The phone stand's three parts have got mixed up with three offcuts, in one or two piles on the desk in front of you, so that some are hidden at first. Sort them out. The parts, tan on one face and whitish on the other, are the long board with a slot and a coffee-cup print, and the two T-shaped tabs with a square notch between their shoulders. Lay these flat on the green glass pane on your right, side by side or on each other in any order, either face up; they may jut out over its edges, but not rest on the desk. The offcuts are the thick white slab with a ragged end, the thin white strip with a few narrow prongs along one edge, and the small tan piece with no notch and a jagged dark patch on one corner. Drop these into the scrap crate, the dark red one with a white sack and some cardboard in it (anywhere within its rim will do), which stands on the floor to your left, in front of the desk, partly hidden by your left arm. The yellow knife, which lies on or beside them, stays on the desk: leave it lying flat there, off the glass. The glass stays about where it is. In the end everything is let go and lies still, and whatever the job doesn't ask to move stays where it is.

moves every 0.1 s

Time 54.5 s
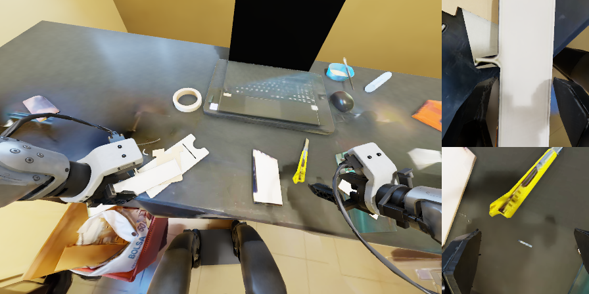C563 R568582270487588546596500527079e585508218 L457581266520597511559497419045e425520230

R457504506502515502500e499540501 L467495501499513505490
R458505505501514501500e495546504 L467496501499513505490
R459505504500514501500 L466496500500513505490
R460504506500513500500 L466497499500513505490
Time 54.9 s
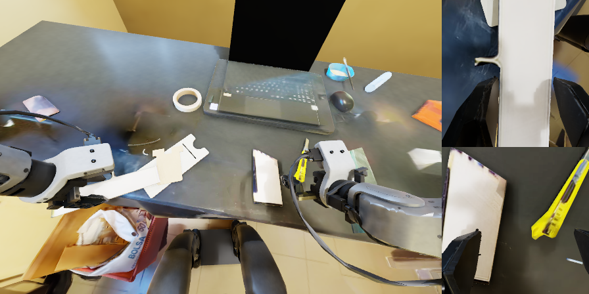C563 R554584273495586551600500509079e584523220 L443581264514599504549497413045e423514226

R460507502499514500500 L465498497500513506490
R461508501498513500500 L466500495499513506490
R463508501498513500500 L465500494499513507490
R478505500498509500500 L466501493499513507490
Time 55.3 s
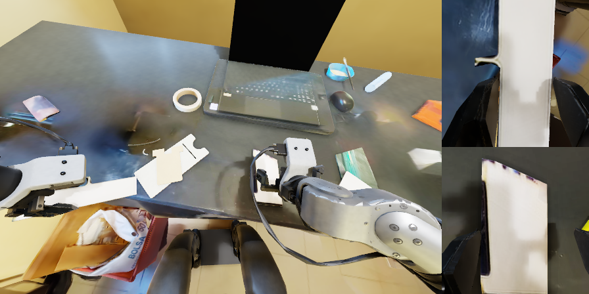C563 R540587276504587550600500492079e575538226 L430582261507600500538497407045e422511222

R489502498499504501500 L466501491500513507490
R499498499e496506496 L466503490500513506490
R495497499e496506496 L466504488500513507490
R495497500 L466505487500512507490
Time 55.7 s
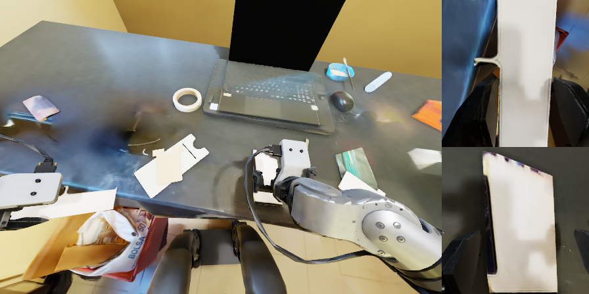C563 R539588275506588548599500488079e573541226 L415584255497600497523498403045e422509219

R497496502 L466505485500512508490
R496497500 L467507483500511508490
R495497500 L469507483500512507490
R495497500 L469508481501511507490
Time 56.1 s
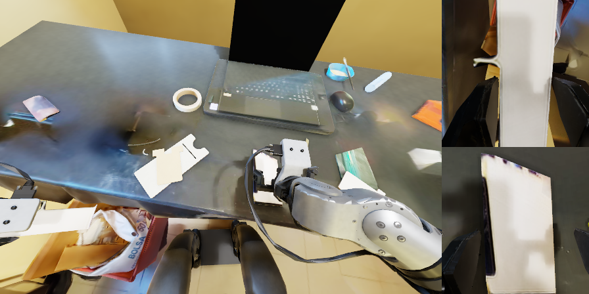C563 R539588275507588548599499488079e573541226 L403587247487599497512498401045e422508217

R495497500 L469508480501511507490
R495497500 L469509479501511507490
R495497500 L470509479501511508490
R495497500e495506497 L470511478501510507490
